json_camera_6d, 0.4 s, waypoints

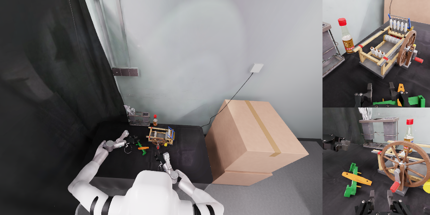R -34 418 1156, -51 -49 70, 86 -28 43, 25. L -232 301 1199, 78 -8 63, 53 63 -57, 35. Camera 1213, 3 -69 -73
{"right": {"position": [-0.034, 0.418, 1.156], "rotation": [0.019, -0.825, -0.564, 0.857, -0.277, 0.434], "gripper": 0.025}, "left": {"position": [-0.232, 0.301, 1.199], "rotation": [0.346, -0.774, -0.531, 0.529, 0.628, -0.571], "gripper": 0.035}}

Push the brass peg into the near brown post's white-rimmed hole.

{"right": {"position": [-0.028, 0.427, 1.159], "rotation": [-0.255, -0.573, -0.779, 0.548, -0.749, 0.372], "gripper": 0.026}, "left": {"position": [-0.232, 0.301, 1.199], "rotation": [0.345, -0.775, -0.530, 0.529, 0.627, -0.572], "gripper": 0.036}}
